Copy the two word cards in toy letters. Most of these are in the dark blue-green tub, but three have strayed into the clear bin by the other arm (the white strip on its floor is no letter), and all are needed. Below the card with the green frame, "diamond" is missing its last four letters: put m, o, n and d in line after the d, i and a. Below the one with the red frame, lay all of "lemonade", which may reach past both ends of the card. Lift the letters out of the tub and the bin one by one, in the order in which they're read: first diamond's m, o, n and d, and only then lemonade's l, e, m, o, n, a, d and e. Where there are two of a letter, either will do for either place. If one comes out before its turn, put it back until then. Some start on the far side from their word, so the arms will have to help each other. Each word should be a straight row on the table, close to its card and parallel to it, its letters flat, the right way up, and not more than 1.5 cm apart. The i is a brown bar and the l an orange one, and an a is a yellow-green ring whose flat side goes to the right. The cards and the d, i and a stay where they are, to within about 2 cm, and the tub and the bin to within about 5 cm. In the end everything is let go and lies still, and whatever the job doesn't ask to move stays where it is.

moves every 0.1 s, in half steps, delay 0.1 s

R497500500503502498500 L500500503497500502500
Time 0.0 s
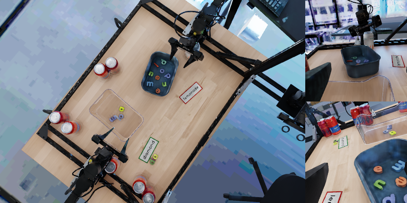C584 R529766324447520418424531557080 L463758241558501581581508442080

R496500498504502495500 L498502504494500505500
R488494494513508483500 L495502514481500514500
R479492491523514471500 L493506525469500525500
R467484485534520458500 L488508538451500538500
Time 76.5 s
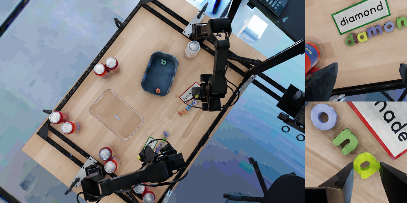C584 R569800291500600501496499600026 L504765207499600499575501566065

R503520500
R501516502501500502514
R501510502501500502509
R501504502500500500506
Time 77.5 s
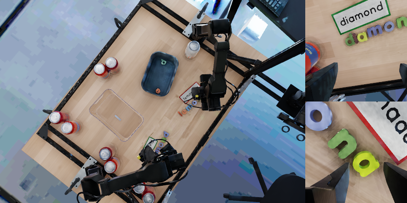C584 R569804292499600501497499600035 L504765207499600499575501566065

R460432534503478500500
R437396556503464500500
R409390578503448500500
R392406590503438500500
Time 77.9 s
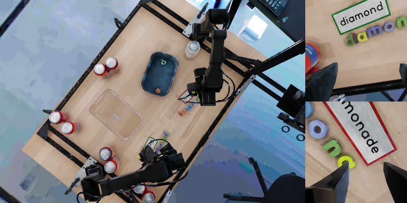C584 R560789299500600502479498598035 L504765207499600499575501566065

R386448595504434502500
R386482595504434502500
R384520596503434500500
R384538596504434499500
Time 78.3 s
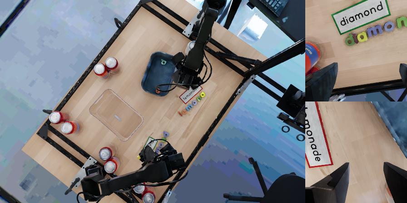C584 R537780317501600503438498579035 L504765207500600499575501566065

R396564588504440499500
R405578576504446499500
R434576552502464499500
R459560529500476500500
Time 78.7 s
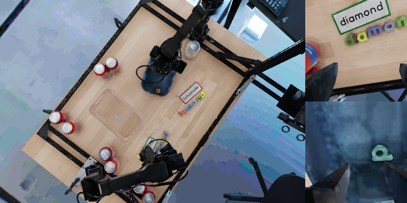C584 R517792332502600505413500548035 L504765207500600499575501566065

R484538512502492499500
R495520504
R500506500
hold
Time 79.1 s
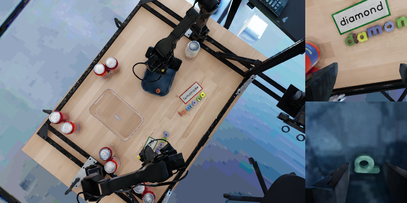C584 R514799335502600505410500543035 L504765207500600499575501566065

hold
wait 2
R500510500500498503500
R500518503
R498518501
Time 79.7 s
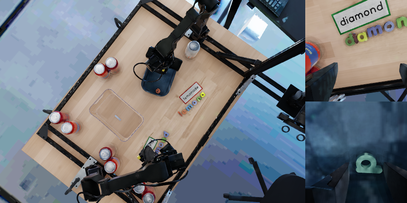C584 R514800335502600505409500542035 L504765207500600499575501566065

R500516500
R500512500
R500508500
R498502501500500500481
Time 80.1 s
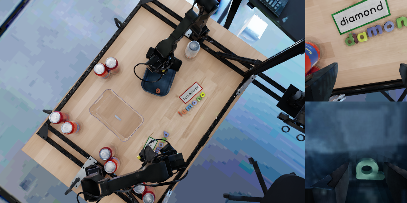C584 R514803335502600504409500542035 L504765207500600499575501566065

R500502500500500500481
R500502500500500500488
R499500498500498500494
R501502502502498499494
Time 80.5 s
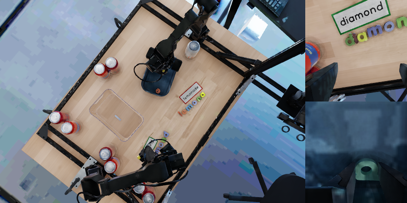C584 R514803335501600504409500542023 L504765207500600499575501566065

R500500500500500500494
R498500501500500500504
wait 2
R500484500
R500468500
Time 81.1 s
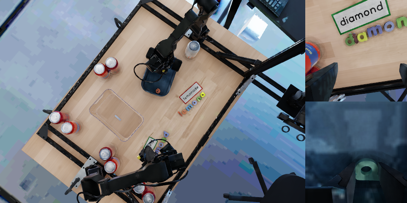C584 R514803335501600504409499542023 L504765207500600499575501566065

R515426489500502500500
R530392481500506500500
R568410454497512500500
R600446433496516498500
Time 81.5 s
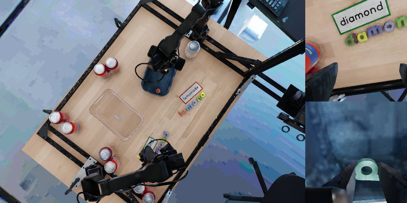C584 R518788332502600505410499544023 L504765207500600499575501566065

R621480415496520498500
R629492409499522498500
R632510407499520498500
R631520405498522497500
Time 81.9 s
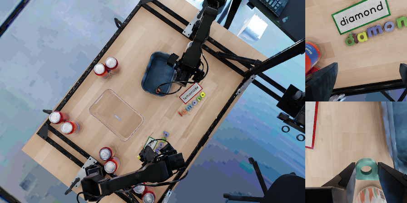C584 R542784316502600505417499555023 L504765207500600499575501566065

R628542410498522497500
R626556409498522497500
R597566430500516497500
R573566447499512498500
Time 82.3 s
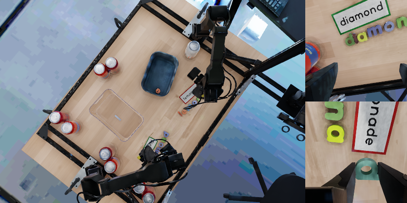C584 R567793300503600504426499567023 L504765207500600499575501566065

R534554473500506500500
R513542488
R499524498500502500514
R500514500500500500509
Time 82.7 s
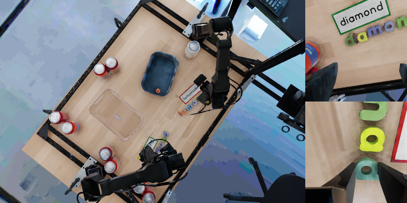C584 R573803295503600504428499570024 L504765207499600499575501566065

R500504497500500500505
hold
hold
hold
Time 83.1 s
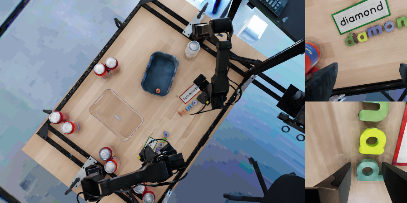C584 R573804295503600504428499570031 L504765207499600499575501566065

hold
R490484503498496501500
R478468501498494501500
R432416502494480502500
R394372510494468502500
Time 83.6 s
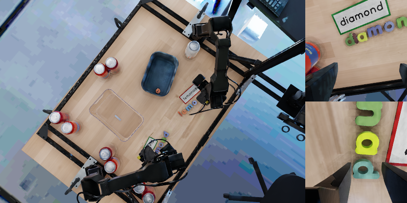C584 R570799294503600503426500567031 L504765207499600499575501566065

R357376510491458504500
R342404510490452507500
R335454508490450510500
R335488508491450509500
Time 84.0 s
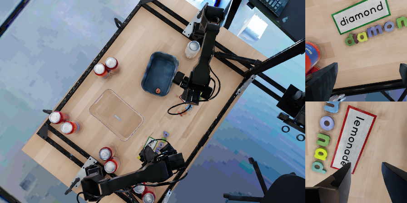C584 R542779295501600498410502543031 L504765207499600499575501566065

R343544508493454507500
R350578505491454509500
R394596503495466506500
R431594500498478504500
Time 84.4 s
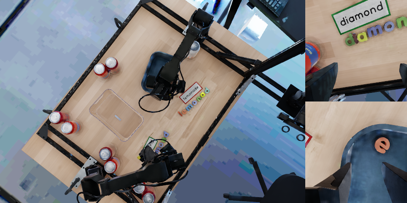C584 R514785296499600492401501516031 L504765207500600499575501566065

R470564499498492501500
R490534500
R502512499
R503506500
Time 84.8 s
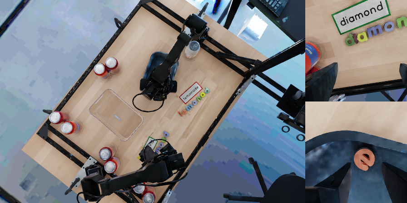C584 R506799296499599490400500506031 L504765207500600499575501566065

R500500500
hold
R501510502
R500518503
R500520503
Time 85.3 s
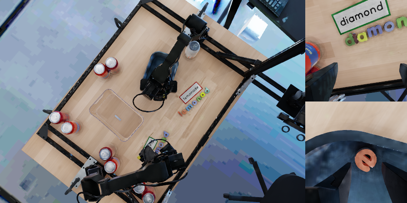C584 R506800296499599490400500506031 L504765207500600499575501566065

R501516502
R500512500
R500508500
R502504499500500500485
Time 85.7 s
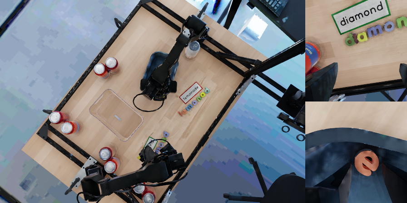C584 R506803297499599490400500507031 L504765207500600499575501566065

R501502502500500500485
R500502500500500500490
R500502500502500499493
R500500500500500500493
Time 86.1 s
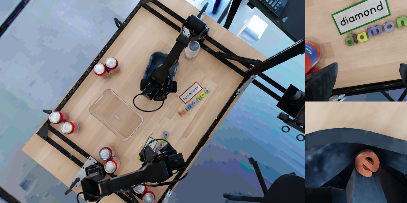C584 R506804297499599490400500506023 L504765207500600499575501566065

R500500500500500500493
hold
hold
hold
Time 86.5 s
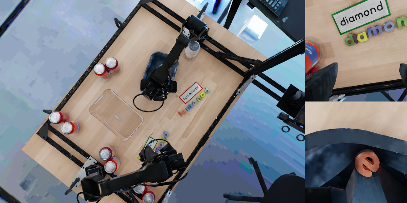C584 R506803297499599490400500506023 L504765207500600499575501566065

hold
R500488500
R500476500
R513430501500506500490
R524394502499514498490
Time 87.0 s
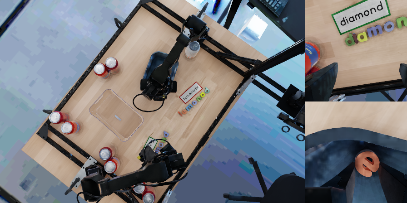C584 R506800296499600490400500507023 L504765207500600499575501566065

R564398500499538498490
R597424504500558497490
R630462502499574496490
R642488506501582494490
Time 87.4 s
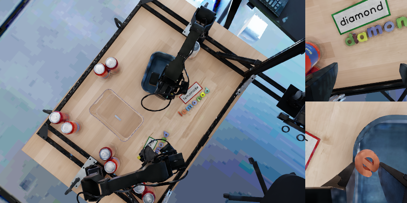C584 R521783297498600492406501535023 L504765207500600499575501566065

R648506507501588494490
R648508504499590496490
R647526505499590496490
R648540504498586497490
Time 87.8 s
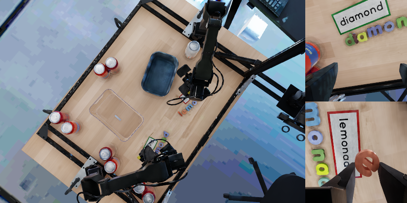C584 R550783300494600497443500582023 L504765207500600499575501566065

R640558502499584498490
R633568503499578498504
R593568502499556498500
R562560500498536501490
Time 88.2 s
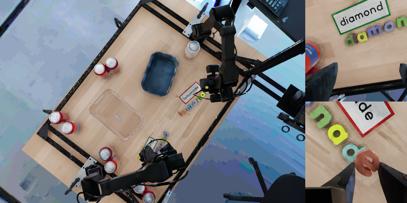C584 R575793301491600500490499599023 L504765207500600499575501566065

R526546498500516500490
R509534499
R497520500500502500514
R500510500500498500509
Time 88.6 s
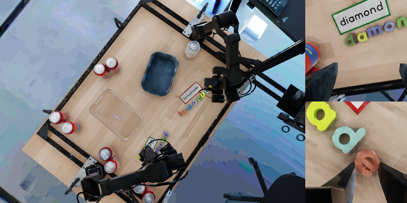C584 R583803301491600501506499600024 L504765207500600499575501566065

R500504500500500500506
hold
hold
hold
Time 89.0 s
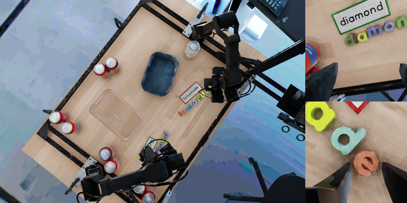C584 R583804302490600501506499600032 L504765207500600499575501566065

R493488497
R485478496
R453432482498500497500
R422396477499498496500
R387380466497498492534
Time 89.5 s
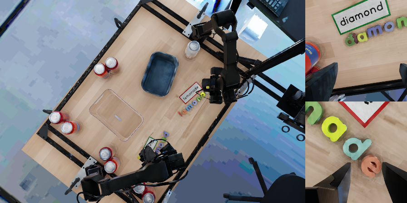C584 R577796299492600501507500600032 L504765207499600499575501566065

R369384462499498491534
R379422462499500491523
R399462469500500493505
R440490482
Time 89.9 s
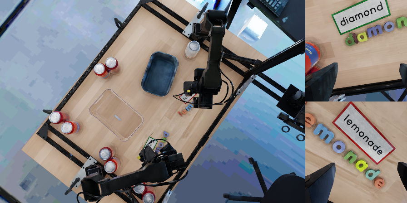C584 R553777291498600500506500600065 L504765207499600499575501566065

R469496488
R491500494
hold
hold
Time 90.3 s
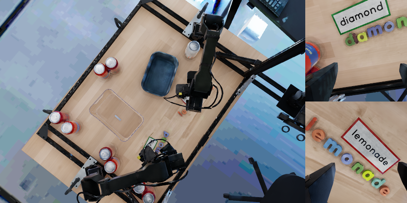C584 R547777289500600500507500600065 L504765207499600499575501566065

hold
hold
hold
hold
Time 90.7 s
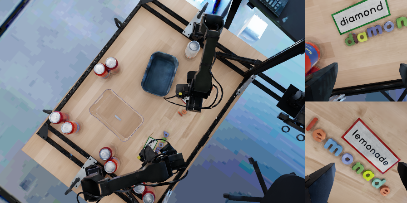C584 R547776289500600500507500600065 L504765207500600499575501566065

hold
hold
hold
hold
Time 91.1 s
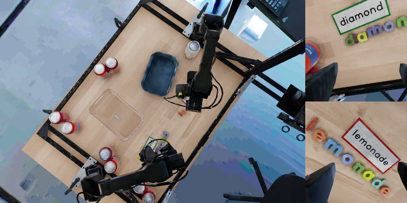C584 R547776289500600500506500600065 L504765207500600499575501566065

hold
hold
hold
hold
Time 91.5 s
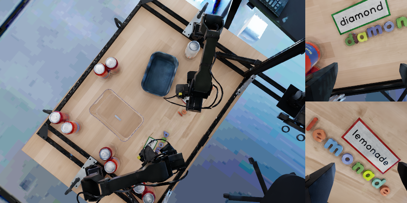C584 R547776289500600500506500600065 L504765207500600499575501566065

done
